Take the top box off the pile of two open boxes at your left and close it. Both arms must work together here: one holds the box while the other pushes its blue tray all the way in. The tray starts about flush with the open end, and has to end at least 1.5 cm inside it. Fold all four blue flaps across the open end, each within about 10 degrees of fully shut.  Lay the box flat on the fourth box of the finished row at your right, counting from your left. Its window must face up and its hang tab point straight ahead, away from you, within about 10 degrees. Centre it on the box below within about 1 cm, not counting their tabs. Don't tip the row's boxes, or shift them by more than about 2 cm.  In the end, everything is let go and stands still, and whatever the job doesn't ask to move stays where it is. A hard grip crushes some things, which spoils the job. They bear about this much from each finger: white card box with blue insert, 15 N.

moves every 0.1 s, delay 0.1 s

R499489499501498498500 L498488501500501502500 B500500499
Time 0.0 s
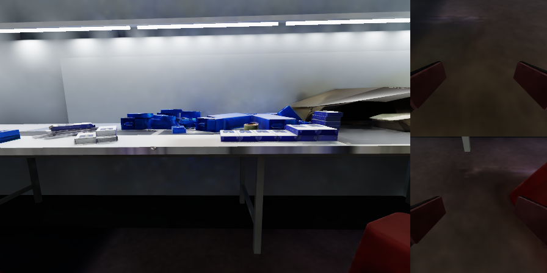C510 R600697393497566575600501503092e609662260 L394707377501565576600500499092e387664243 E500510

R495476500503495496500 L494476502499502504500
R493460499504492493500 L492460504499503506500
R493450498505490491500 L490448505499504508500
R493446497505490491500 L489443506499505509500
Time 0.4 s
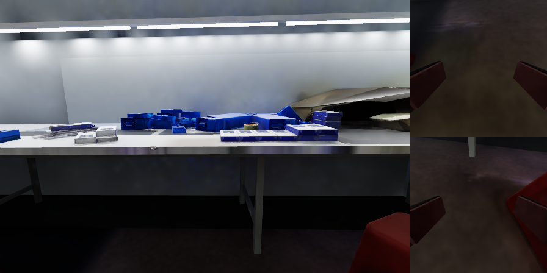C510 R598686392496563577599493511092e612662260 L392696377499566575600507495092e383664246 E500510

R492445497505490491500 L489443507499505509500
R492445498506490491500 L489444507499505509500
R492445497506489491500 L490443507499505509500
R492445497505489490500 L490442507499504509500
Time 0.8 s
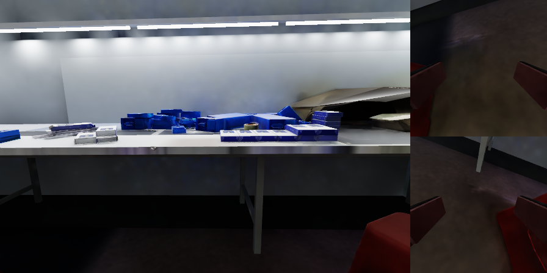C510 R595664390491559580594478526092e620659264 L389672380496568573597520487092e374660259 E500510

R493445497505490490500 L489442507499504508500
R492444497506490491500 L489442507499505508500
R492444498506489491500 L490441507499505509500
R492444498505489491500 L490441507499505509500
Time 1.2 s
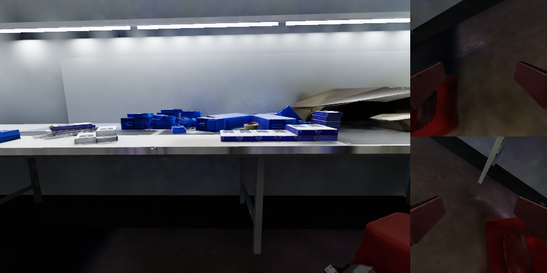C510 R592643388487555582585463539092e627654274 L385649382493570571593531479092e366651278 E500510

R493445497505490491500 L490442507499504508500
R493444497506490491500 L490441507499504508500
R492444497506489491500 L490440507499505509500
R492444496506489491500 L490441507499505509500
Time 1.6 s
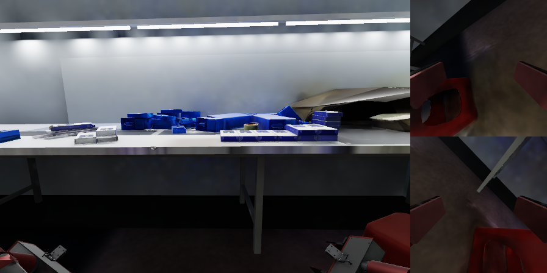C510 R589621386481552583571449548092e633645288 L382625384489571570586542471092e361636297 E500510

R492444496506490491500 L491441507499505508500
R492444497505490491500 L491441507499505508500
R492444497505489491500 L491441506499505508500
R492444496506489491500 L491441506500504508500
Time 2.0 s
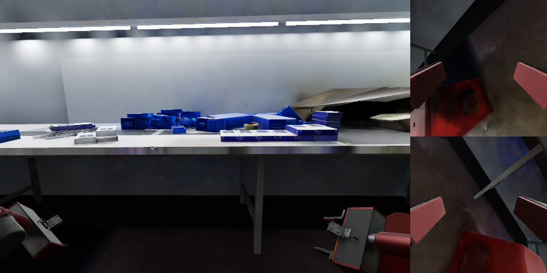C510 R586599384474550583555437555092e636631303 L378601386486571569577551463092e357616313 E500510

R492444496506490491500 L491441506500504508500
R491444496506490491500 L491442506499505508500
R491444496506489491500e486457535 L491441506499505508500
R491445495505489491500e469460536 L491441506499505508500
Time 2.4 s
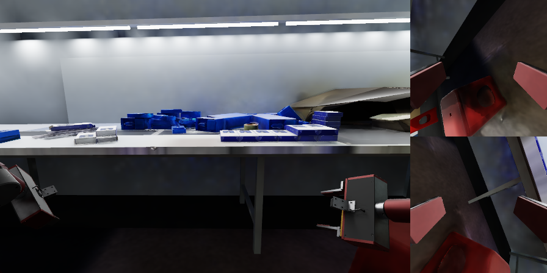C510 R584577382468548582536426557092e634614318 L375577389481571568567560456092e355594323 E500510

R490444495505489492500 L491441506499505508500
R489446495508489493500 L491442506499505508500
R488467497502494497500 L495464503500502504500
R491468498504494497500e465473506 L495463503500502504500e504469503
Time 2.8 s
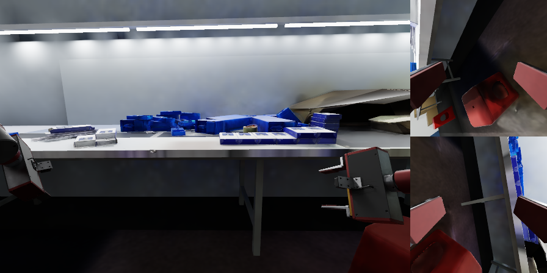C510 R583560382463546580517418555092e614603331 L372558394478570568556566450092e354575329 E500510

R495473498501495496500e474473504 L496475503499502503500e506479502
R492468497504494498500 L496464504500503504500
R495472498501496496500 L496475503499502503500
R494468497505494496500 L495463503500503504500
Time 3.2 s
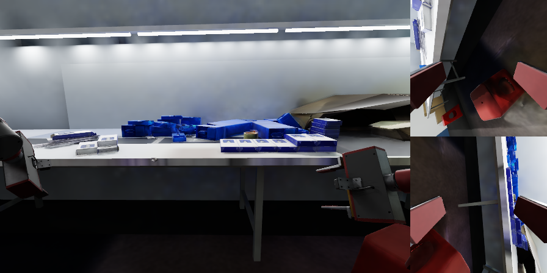C510 R582558380457545578506415553092e609602333 L372554391475570567551569448092e357573326 E500510

R495473498503495496500 L496475502500502503500
R498485499498499497500e501477500 L498487501e505492501
R496474498503496497500 L496475503499502503500e506480503
R496473498501496496500 L497475503499502503500
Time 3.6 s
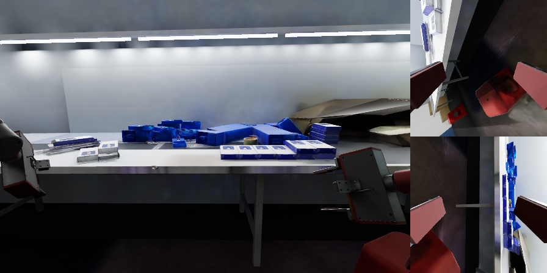C510 R576562375456546577499414551092e604604329 L366558390474570567546570445092e351575324 E500510

R495468498505494496500 L495464504500503504500
R496472498501496495500 L496476503499503504500
R495467497505494496500 L495464503500503504500
R495474498502496496500 L496475503499502503500e505479502
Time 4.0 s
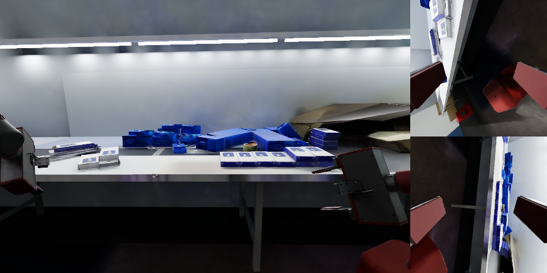C511 R578561377452545575488412545092e609605332 L369557394472569567538572441092e356575327 E500510

R497485499496500497500 L498487501e507493501
R496474498502496497500 L497475503500502503500
R496473498502495496500 L496475503500502503500
R495468498505494496500 L495463503500503504500
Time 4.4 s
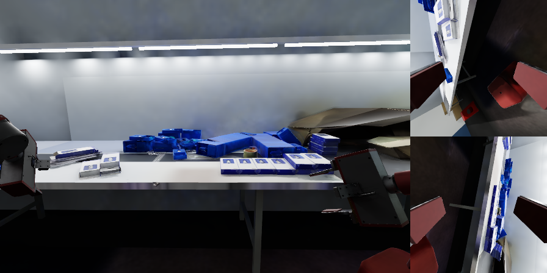C511 R580565375453547574483412545092e611607330 L370559398472568568533573440092e357578330 E500510

R495473498503495496500 L496475503499502504500
R497485499498499497500 L498487501e504492501
R496475498503496497500 L496475503499502503500e505480502
R496474498502496496500 L497476503499502503500
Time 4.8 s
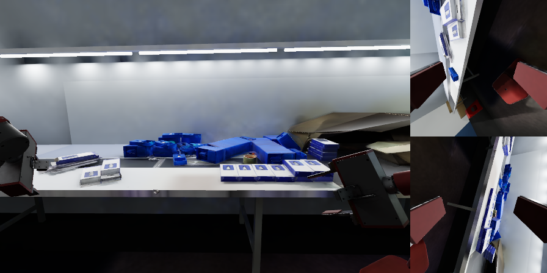C510 R577567372450549572474413541092e610608328 L366561393470568567529573438092e356579324 E500510

R498485499499499497500 L498487501
R498494500
R498497501
R498497501
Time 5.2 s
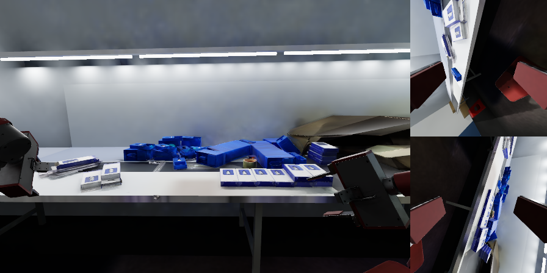C510 R576565375450550571471413541092e610605332 L365559398469568567526573437092e355577328 E500510

R498496500
R498497500
R499498500
hold
B505500500
B510500500
B515500500
B519500500
B520500500
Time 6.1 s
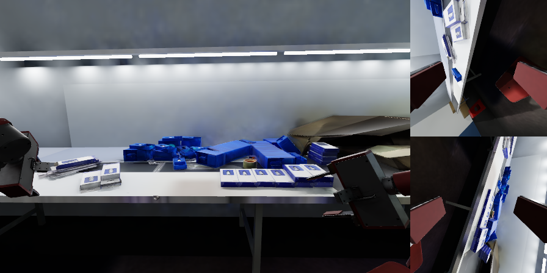C510 R576564377450550571471413541092e610604334 L365558400469568567526574438092e356577330 E500510

B520500500
B520500500
B520500500
B520500500
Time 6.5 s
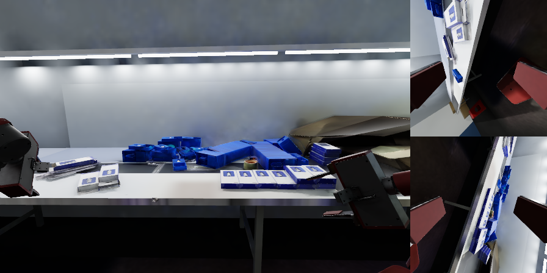C510 R574565379451550571471413541092e608605335 L364559402470568567526574438092e354577333 E500510

B520500500
B520500500
B520500500
B520500500
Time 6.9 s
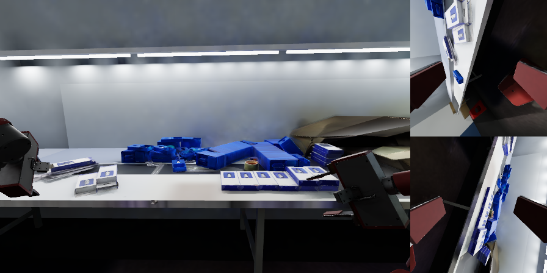C511 R576565375450550571471413540092e609605332 L365560397469568567526574438092e355578328 E500510

B520500500
B520500500
B520500500
B520500500
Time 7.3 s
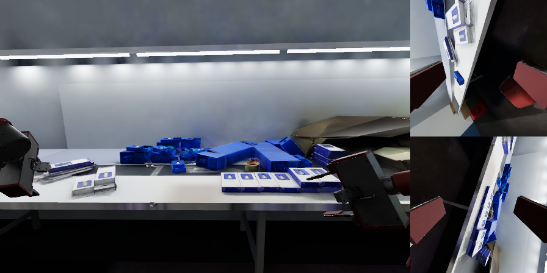C510 R574563377450550571471413540092e608604334 L364558400469568567526574438092e354576330 E500510

B520500500
B520500500
B520500500
B520500500
